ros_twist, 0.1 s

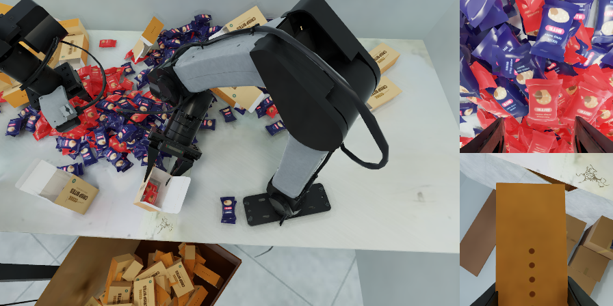R 72 -133 136, -65 59 -48, -36 -80 -49, 40. L 299 42 123, 13 -14 -98, -33 93 -18, 50. Camera -121 -246 599, 43 -7 -90, -18 -98 -1

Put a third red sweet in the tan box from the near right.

right_twist: {linear: {x: -0.015, y: -0.048, z: -0.036}, angular: {x: -0.44, y: 0.39, z: -0.38}}
right_gripper: {position: 0.039}
left_twist: {linear: {x: -0.005, y: 0.007, z: -0.087}, angular: {x: 0.09, y: 0.04, z: 0.01}}
left_gripper: {position: 0.051}
